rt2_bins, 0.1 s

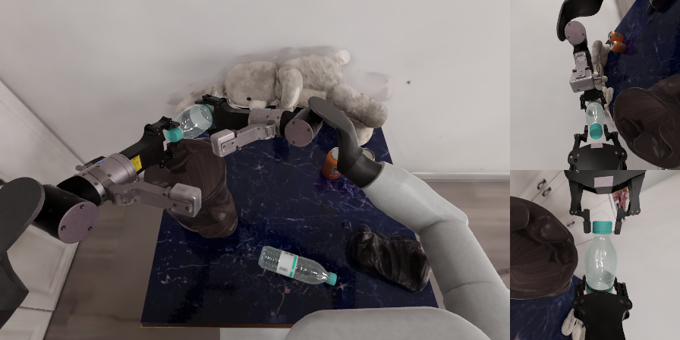R 582 166 332, 44 86 -27, 47 3 88, 62. L 484 224 382, 79 -46 -41, -39 13 -91, 39. Camera 113 86 823, 52 -5 -85, -10 -100 0

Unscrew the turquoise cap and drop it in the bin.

0 128 128 128 128 128 128 179 128 128 128 128 128 127 255
